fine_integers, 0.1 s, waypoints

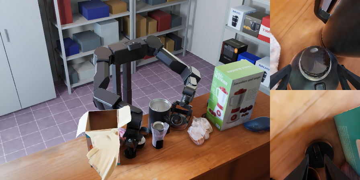R 732 -315 56, 16 -22 -96, -71 -71 4, 29. L 657 71 85, 21 -54 -81, -84 -53 14, 84. Base. Camera 1727 -856 1235, -72 41 -56, 49 87 0
73231,-31537,5563,27575,-11300,3452,2856,65747,7055,8507,23567,-12277,6384,8448,0,0,0

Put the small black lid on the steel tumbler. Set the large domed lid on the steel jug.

72978,-31798,4568,27408,-11257,3101,2939,66397,7143,7985,23426,-12104,6688,8417,-45,-59,5
